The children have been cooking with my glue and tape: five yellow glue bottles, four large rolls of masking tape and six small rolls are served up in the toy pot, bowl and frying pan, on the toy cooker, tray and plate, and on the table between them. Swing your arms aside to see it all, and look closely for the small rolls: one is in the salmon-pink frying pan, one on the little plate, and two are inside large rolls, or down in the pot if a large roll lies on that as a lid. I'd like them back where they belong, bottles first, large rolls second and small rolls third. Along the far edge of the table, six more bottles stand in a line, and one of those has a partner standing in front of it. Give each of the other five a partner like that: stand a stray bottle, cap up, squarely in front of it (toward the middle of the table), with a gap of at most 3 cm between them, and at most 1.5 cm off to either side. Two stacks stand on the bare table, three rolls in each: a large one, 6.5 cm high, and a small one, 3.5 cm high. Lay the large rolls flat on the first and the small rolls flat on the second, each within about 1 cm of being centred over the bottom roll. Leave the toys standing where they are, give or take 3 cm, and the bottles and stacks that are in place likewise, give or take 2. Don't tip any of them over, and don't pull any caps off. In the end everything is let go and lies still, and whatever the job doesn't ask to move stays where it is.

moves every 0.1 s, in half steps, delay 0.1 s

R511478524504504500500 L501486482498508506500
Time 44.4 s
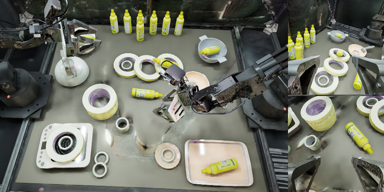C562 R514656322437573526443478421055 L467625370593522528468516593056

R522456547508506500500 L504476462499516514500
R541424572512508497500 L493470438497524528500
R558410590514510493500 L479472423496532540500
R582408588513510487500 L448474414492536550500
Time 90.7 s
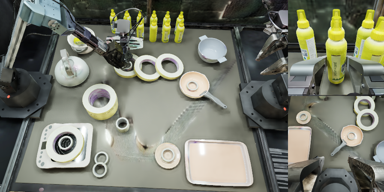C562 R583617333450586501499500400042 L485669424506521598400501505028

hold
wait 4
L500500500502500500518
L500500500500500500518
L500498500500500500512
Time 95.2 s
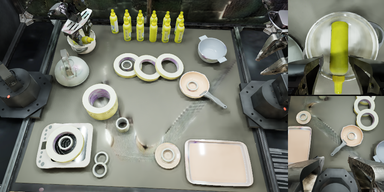C562 R583617333450586501499500400042 L439671406494600502458499409044

L505500512
L500500506
hold
hold
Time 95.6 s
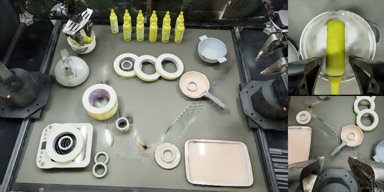C562 R583617333450586501499500400042 L439671407495600504458502409044

hold
hold
hold
hold
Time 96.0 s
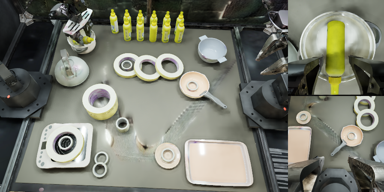C562 R583617333450586501499500400042 L439671408495600504459502409044

hold
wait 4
L500500498500500500476
L502498500500502500476
L500500498500502500486
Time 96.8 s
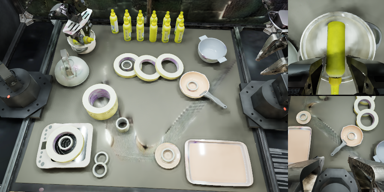C562 R583617333450586501499500400042 L439671408495600504459502409030

L502498500500500500490
L502498500500500500491
L502498502500502500491
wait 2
L512458505504504496490
L522418509508508494490
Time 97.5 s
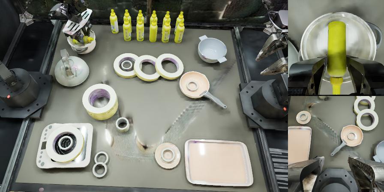C562 R583617333450586501499500400042 L439669408494600504459501409029

L527404515518538497490
L527412511524570505490
L527434511529596515490
L529446513531606521490
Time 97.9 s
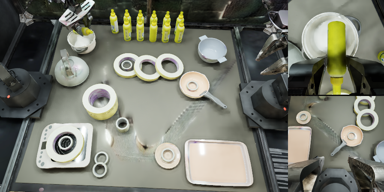C562 R583617333450586501499500400042 L442657409493598518423507436029

L527460515529610529490
L525472513528612535490
L525478513526612539490
L527478515526612541490
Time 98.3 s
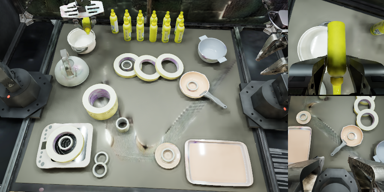C562 R583617333450586501499500400042 L446653411491592538401490501029

L529484517524610545490
L529492517524608549490
L533494515524606555490
L533496515525604557490
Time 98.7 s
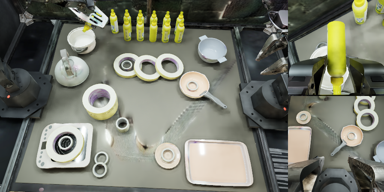C562 R583617333450586501499500400042 L450652414494584553424461552029

L535500514523602561490
L535500514523600563490
L535504514523598567490
L533506513523596569490
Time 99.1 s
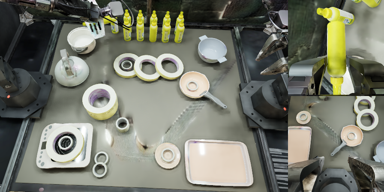C562 R583617333450586501499500400042 L456652418500573568498432573029

L535508514523594571490
L533510513523592573490
L531514515523588575490
L529516517523586575490
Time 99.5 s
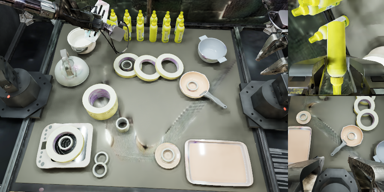C562 R583617333450586501499500400042 L461653421508565576566439545029

L529520515525584577490
L529524515525584577490
L529526513523578573490
L527528513521572569490
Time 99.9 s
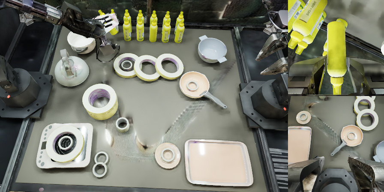C562 R583617333450586501499500400042 L466657423517560578596472500029

L522528509518554551490
L522524505516540535490
L512514501509522520490
L504508498502510510490
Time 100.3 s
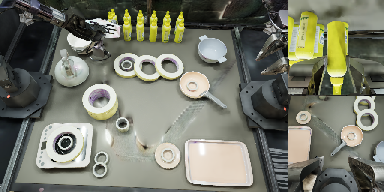C562 R583617333450586501499500400042 L471660424524557579596498473029

hold
hold
L496502500
hold
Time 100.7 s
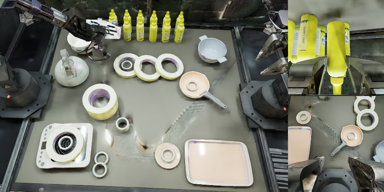C562 R583617333450586501499500400042 L471661424524557578596499471029

hold
hold
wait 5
L494524500500500502490
L488550503498500506490
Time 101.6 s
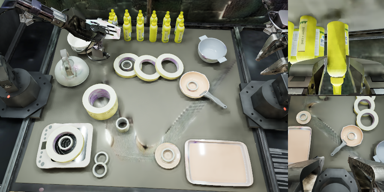C562 R583617333450586501499500400042 L470662424524558578596500471029

L494540502498500502490
L504516504502500498490
L508502502
L506500500
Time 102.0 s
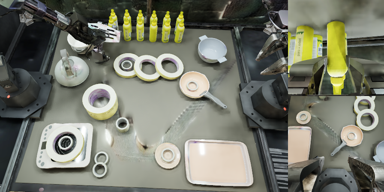C562 R583617333450586501499500400042 L470666425523558578596500471029

hold
hold
hold
hold
hold
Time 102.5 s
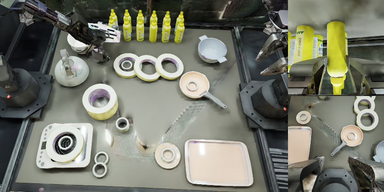C562 R583617333450586501499500400042 L470666425523557578596500471029

L502500500500500498516
L502500498500500500516
L502500500500500500511
hold
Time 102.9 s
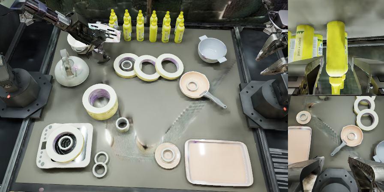C562 R583617333450586501499500400042 L470666425523557579596500472043

L497474474
L490450448500504498500
L505412422495496484500
L518390407489486470500
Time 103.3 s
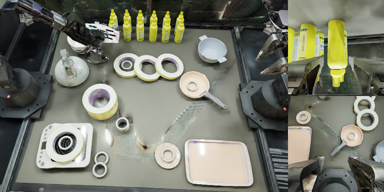C562 R583617333450586501499500400042 L470657416524558578596495474043

L544420402472462453500
L566456407457444442500
L589478420447428434500
L597492432443418434500
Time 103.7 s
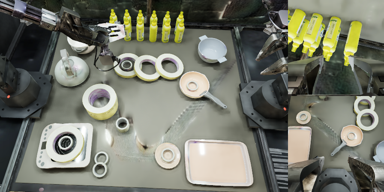C562 R583617333450586501499500400042 L479649402521566572593464505043

L600500450443410434500
L602506461445406436500
L603514471445404440500
L605516477445404442500
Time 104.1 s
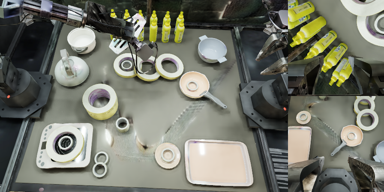C562 R583617333450586501499500400042 L496651394513582556553447566043

L607522479443402444500
L611524483444400446500
L611528485448406452500
L607528485450414456500
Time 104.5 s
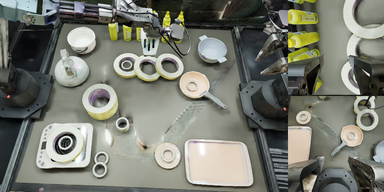C562 R583617333450586501499500400042 L516660390513594531480472594043

L581530486463438468500
L558526487473458477500
L534508495487478485500
L522490499496492490500
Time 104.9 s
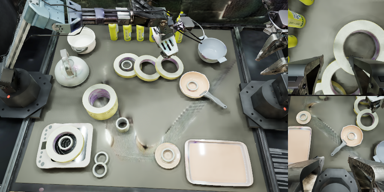C562 R583617333450586501499500400042 L524667387515597520456488589043

L514480505500498492500
L512480505500498492500
L510478506502498492500
L510478508502498494500
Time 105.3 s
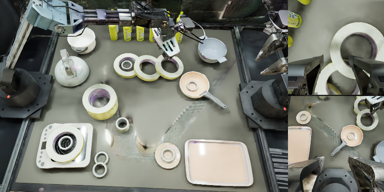C562 R583617333450586501499500400042 L525667387517597520455489589043

L508480508502500494500
L506484504
L502488504
L502486502
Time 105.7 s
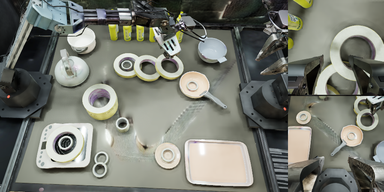C562 R583617333450586501499500400042 L526666387518596520455490589043

L500488502
L500488500
L500492500
hold
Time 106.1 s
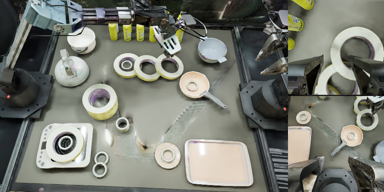C562 R583617333450586501499500400042 L526664388519596521455490589043

hold
L498504498
L490540504498498504500
L484578509498498508500
L486582511498498506500
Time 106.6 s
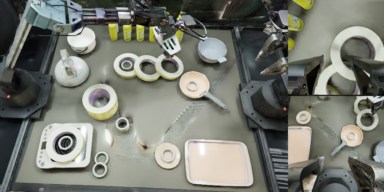C562 R583617333450586501499500400042 L525668388519596521455490589043

L490578508498498506500
L498550504498500502500
L504530500500500500500
L504520498
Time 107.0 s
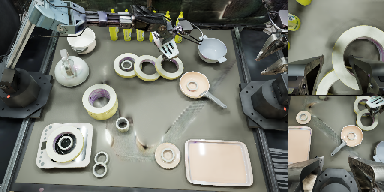C562 R583617333450586501499500400042 L526673390520596521455490589043

L498524498
L498524498
L498524496
L496524496
L496526496
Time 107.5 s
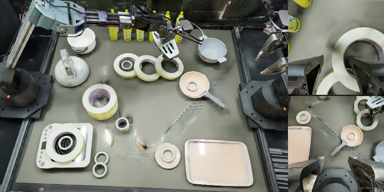C562 R583617333450586501499500400042 L526673390520596521455490589043

L498518496
L498512498
L500506498
hold
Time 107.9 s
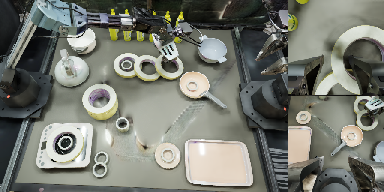C562 R583617333450586501499500400042 L526676390518596521454490588043

hold
hold
hold
L500498498500500500467
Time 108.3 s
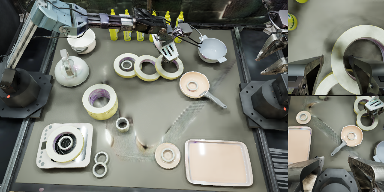C562 R583617333450586501499500400042 L526676390518596521454490588043

L500498498500500498467
L500498498500500498479
L500500498500500500487
L498498500500500500487
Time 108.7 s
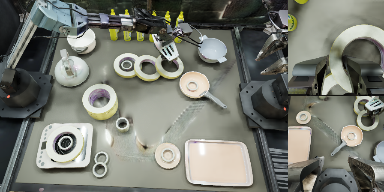C562 R583617333450586501499500400042 L526676390519596521454490588023

L498498500500500500487
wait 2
L500496498
L498498500
L502458496500502498490
L506420494502502494490
L483402477500508496490
L464402460498514498490
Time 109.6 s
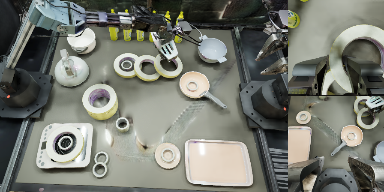C562 R583617333450586501499500400042 L523667387518596520456490589023

L427418433494520500490
L398432420492524500490
L384444413492528496490
L378454411492530494490
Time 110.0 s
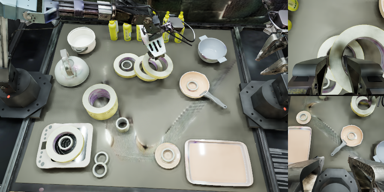C562 R583617333450586501499500400042 L507657376519597513468493594023

L374468411492530490490
L374476411493530488490
L374486411495530484490
L376494411495532480490
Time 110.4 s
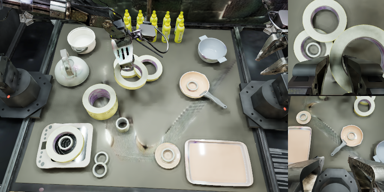C562 R583617333450586501499500400042 L484652360527596506485498599023

L388506419495530478490
L403514430495526478490
L436530457497518486490
L463542478498510492490
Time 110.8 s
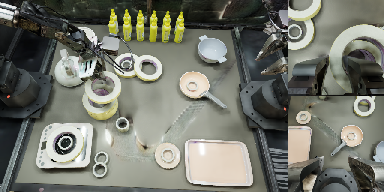C562 R583617333450586501499500400042 L466652347540591498502501600023

L486538493
L496522498
L502512500
L504510502
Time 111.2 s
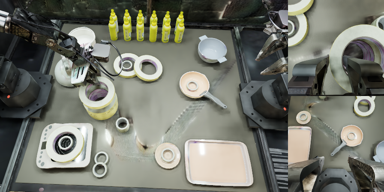C562 R583617333450586501499500400042 L464655346542591497504502600023

L504510502
L504510502
L502510502
L502506502
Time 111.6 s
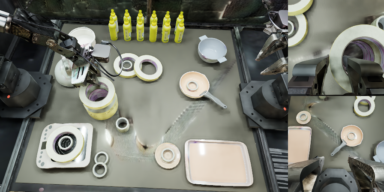C562 R583617333450586501499500400042 L464656346542591497504502600023

L502504502
hold
hold
hold
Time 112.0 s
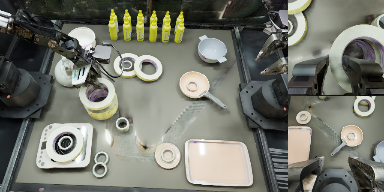C562 R583617333450586501499500400042 L464657346541591496504502600023

hold
L494524500500500502490
L486550501500500504490
L490544500500500502490
L502522502500500496490
L502508500
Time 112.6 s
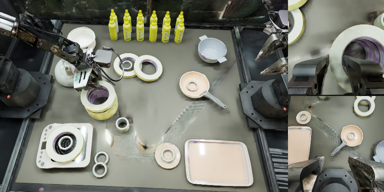C562 R583617333450586501499500400042 L465662346542591496504502600023

L498504500
L494506498
L492508498
L492506500
L492506498
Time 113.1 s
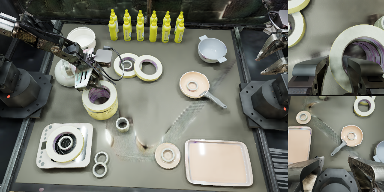C562 R583617333450586501499500400042 L465662346543590496504502600023

L494506500
L496504500
hold
hold
L500500500500500500519
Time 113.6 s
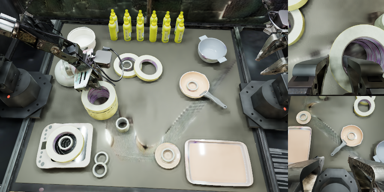C562 R583617333450586501499500400042 L464663346542591496504502600023

L502498500500500500519
L500500500500500500514
hold
L502464502500500498500
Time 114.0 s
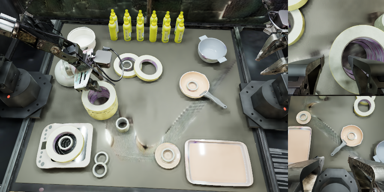C562 R583617333450586501499500400042 L464663346542591496504502600041

L508426506500498494500
L529422519502502502500
L541442532505506514500
L577472557503520526500
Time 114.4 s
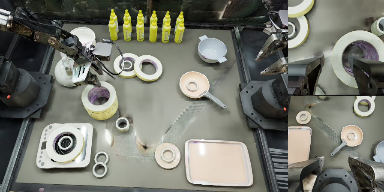C562 R583617333450586501499500400042 L468653350536593496508501600041

L605490573501532530500
L628508584497540524500
L634522584493544518500
L627534576492546508500
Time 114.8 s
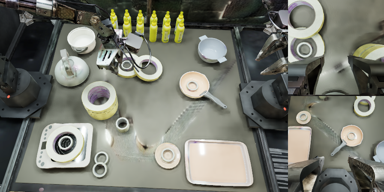C562 R583617333450586501499500400042 L486655362520597489531504595041

L617538569492544500500
L582536540492532496500
L551538514494522496500
L528516499496512496500
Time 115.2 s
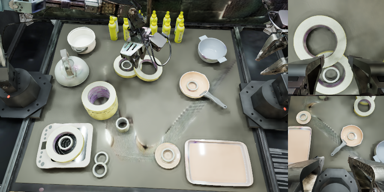C562 R583617333450586501499500400042 L500665372515597481551509586041

L518496493500506496500
L512484495
L510482498
L510482496
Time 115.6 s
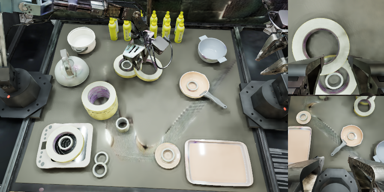C562 R583617333450586501499500400042 L501667371514597480552510585041

L510482496
L508484498
L508486496
L504488498
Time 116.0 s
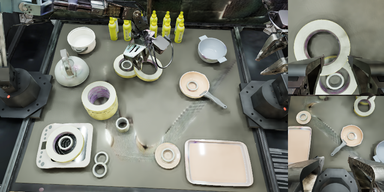C562 R583617333450586501499500400042 L502666371515597480553509585041

L502490496
L500492500
L500494500
L500496500
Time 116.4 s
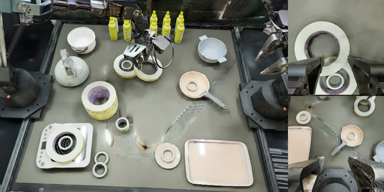C562 R583617333450586501499500400042 L503665371516597481553508584041

hold
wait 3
L493530474498502504500
L488558446496502506500
L486572451496502506500
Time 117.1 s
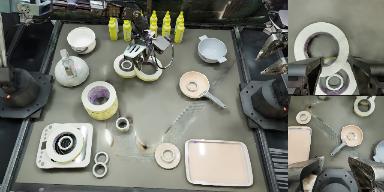C562 R583617333450586501499500400042 L502668366516597480554509584041

L485574467498500506500
L494552494498498504500
L500532506500496500500
L500522506
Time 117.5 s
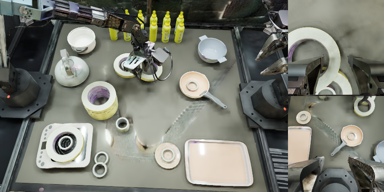C562 R583617333450586501499500400042 L503673364518596480553508584041

L496520506
L490520504
L490520504
L490520504
L490520502
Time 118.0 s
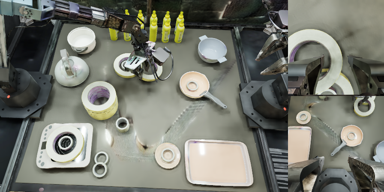C562 R583617333450586501499500400042 L503674364518596480553508584041

L492518502
L494512502
L496508504
L496504500
